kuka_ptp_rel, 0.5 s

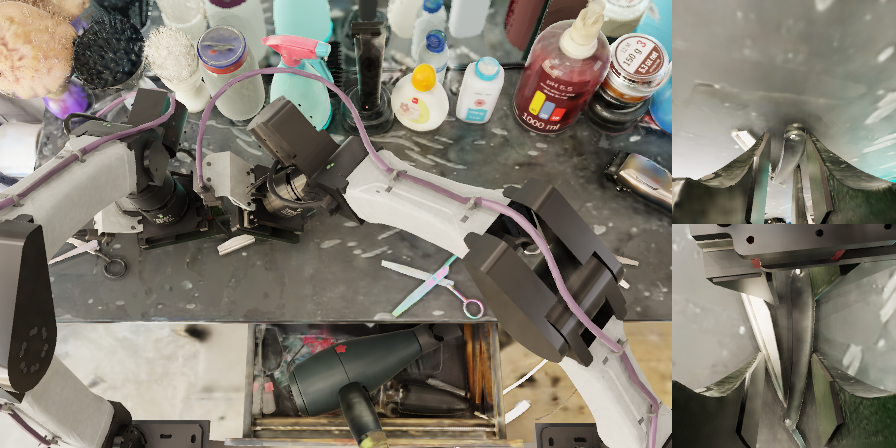R joints 49 133 97 -18 -30 -35, 302 151 19, -5 71 -70, 100 8 0, 38. L joints -10 104 61 -47 4 -110, 302 212 13, -1 -7 -100, 98 18 -3, 29. Camera 6 4 848, 33 4 -94, 1 -100 -4

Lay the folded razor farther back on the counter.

R: PTP_REL {A1 -0.12, A2 0.10, A3 -0.02, A4 0.38, A5 -0.50, A6 0.14}
R: GRIP(0.0)
L: PTP_REL {A1 7.03, A2 -3.43, A3 8.06, A4 -12.61, A5 -0.14, A6 7.70}
L: GRIP(46.2)
